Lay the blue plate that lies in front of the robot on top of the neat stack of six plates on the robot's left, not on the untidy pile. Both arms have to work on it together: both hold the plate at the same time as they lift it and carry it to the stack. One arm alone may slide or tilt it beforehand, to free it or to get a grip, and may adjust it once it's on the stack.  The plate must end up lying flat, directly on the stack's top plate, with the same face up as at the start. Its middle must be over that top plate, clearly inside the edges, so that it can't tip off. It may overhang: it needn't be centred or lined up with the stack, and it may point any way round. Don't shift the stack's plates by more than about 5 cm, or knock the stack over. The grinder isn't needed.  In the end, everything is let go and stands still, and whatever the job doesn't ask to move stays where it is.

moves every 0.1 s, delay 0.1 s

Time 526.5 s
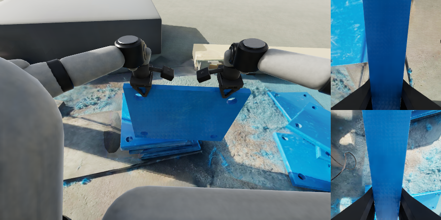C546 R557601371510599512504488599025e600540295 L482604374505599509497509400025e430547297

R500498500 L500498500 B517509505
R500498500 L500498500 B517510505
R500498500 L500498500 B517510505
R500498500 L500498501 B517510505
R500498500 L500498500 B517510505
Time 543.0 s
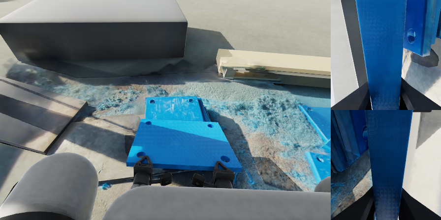C546 R558661327512536593502407536025e587599222 L483661333506535593495594465025e438600234

R498498498 B518500500
R497497500 L499499503 B520500499
R497497501 L499498504 B521500499
R496497502 L498498507 B522499498
R496497502 L497498506 B521499499
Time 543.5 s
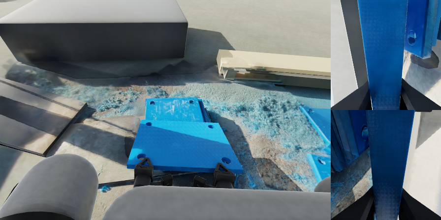C546 R559663324513536592501407536025e588601220 L484664330506536593496593464025e438602232

R497497502 L497498506 B520499499
R498497502 L498497508e499499505 B522499499
R498496503 L499497508 B521500498
R499496502 L499497506e499499503 B521500499
R499496502 L499497507 B521501499
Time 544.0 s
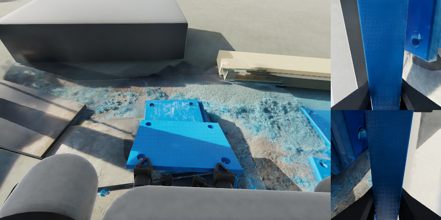C546 R559661325513536592501407536025e588599221 L484662331506536593496593464025e438600233

R499497501 L499497508e499499504 B523501499
R500497502 L500497507 B523501499
R500497501 L499498506 B523501499
R500497501 L499498505 B521501497
R500497501 L500497506 B523501498
